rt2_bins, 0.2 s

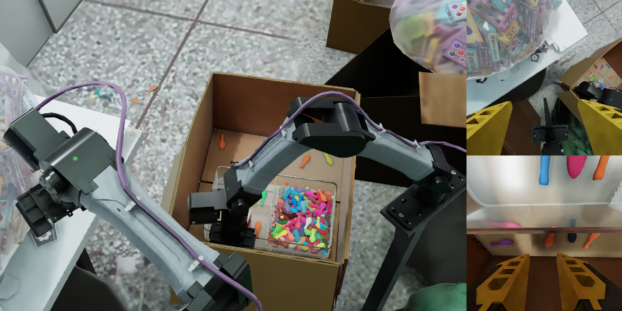R 205 81 -127, -12 18 -98, -76 -65 -2, 35. L 277 349 303, 46 -2 -89, 0 -100 2, 93. Camera -279 463 1094, 47 -38 -80, -63 -78 0

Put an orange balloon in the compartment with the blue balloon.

0 128 128 128 128 128 128 156 128 128 128 128 128 128 0
